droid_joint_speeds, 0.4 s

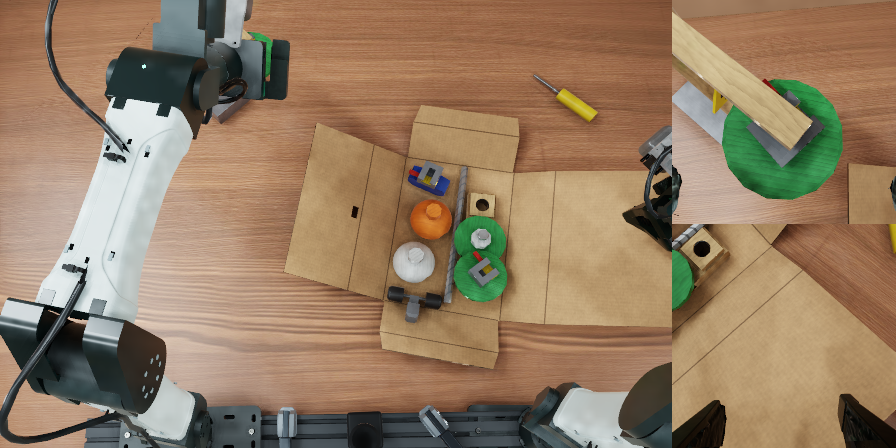R joints -36 88 80 -74 -25 -74, 278 -367 181, 36 30 -88, 63 -77 -1, 57. L joints -13 100 98 -48 0 -3, 458 153 260, 63 -9 -77, -15 -99 0, 94. Camera 20 2 890, 32 4 -95, -1 -100 -5

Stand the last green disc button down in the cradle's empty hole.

[0.00, 0.00, 0.00, 0.00, 0.00, 0.00, 0.39, 0.01, 0.07, 0.01, 0.05, 0.02, 0.02, 0.01]
